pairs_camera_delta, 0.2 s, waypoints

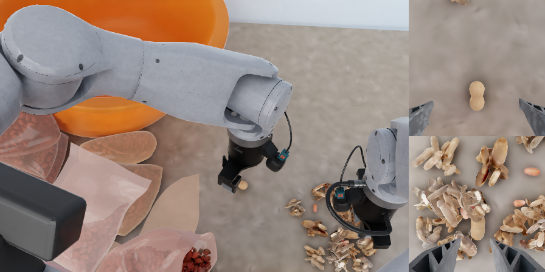R 284 168 859, 0 55 83, -1 -83 55, 27. L 71 75 924, 0 55 83, -57 68 -46, 81. Camera 856, 0 -55 -83

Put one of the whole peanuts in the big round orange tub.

R: position x=+0 y=+0 z=+0 rotation rx=+0.1 ry=+0.0 rz=+0.0 grip=-1 | L: position x=-4 y=+6 z=+12 rotation rx=+0.0 ry=-0.2 rz=-0.3 grip=-10
